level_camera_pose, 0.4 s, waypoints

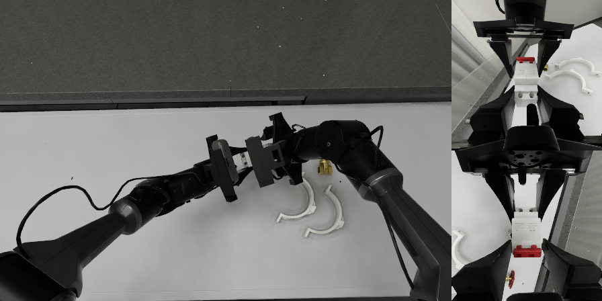R 86 585 261, -33 88 34, -30 -44 84, 52. L 41 597 248, 84 30 45, 30 44 -85, 34. Camera 726, -2 91 41, 100 2 0
R522646315467588534470456584052 L510649312584530545530544415034

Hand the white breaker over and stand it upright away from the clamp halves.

R522646315467588534470456584053 L510648312585528545530544416000
